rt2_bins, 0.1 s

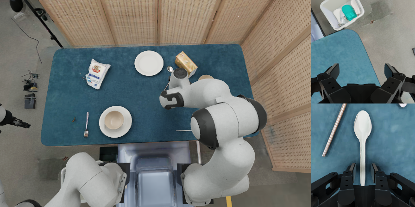R 483 -122 19, -2 0 -100, -5 -100 0, 30. L 262 704 192, -1 0 -100, 32 95 0, 85. Camera 72 4 1107, 32 -1 -95, 1 -100 1

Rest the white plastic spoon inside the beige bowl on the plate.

0 128 128 128 128 128 128 255 128 128 128 128 128 128 0
